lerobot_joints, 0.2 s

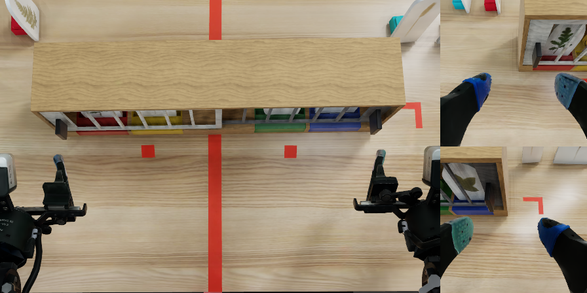R joints -30 33 2 100 32 -3 -12, 269 -258 127, 83 1 -56, 1 -100 0, 63. L joints 31 -29 1 105 -28 8 15, 265 228 128, 83 0 -56, 1 -100 0, 63. Camera 135 -14 822, 21 0 -98, -1 -100 0
{"right_j1.pos": -30.4, "right_j2.pos": 32.9, "right_j3.pos": 2.0, "right_j4.pos": 99.8, "right_j5.pos": 32.5, "right_j6.pos": -3.5, "right_j7.pos": -11.8, "right_grip.pos": 67, "left_j1.pos": 31.0, "left_j2.pos": -28.6, "left_j3.pos": 1.2, "left_j4.pos": 104.8, "left_j5.pos": -28.0, "left_j6.pos": 8.5, "left_j7.pos": 14.8, "left_grip.pos": 67}

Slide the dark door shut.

{"right_j1.pos": -30.2, "right_j2.pos": 32.8, "right_j3.pos": 1.9, "right_j4.pos": 100.0, "right_j5.pos": 32.9, "right_j6.pos": -3.3, "right_j7.pos": -12.2, "right_grip.pos": 68, "left_j1.pos": 31.0, "left_j2.pos": -28.6, "left_j3.pos": 1.2, "left_j4.pos": 104.8, "left_j5.pos": -28.0, "left_j6.pos": 8.5, "left_j7.pos": 14.8, "left_grip.pos": 68}
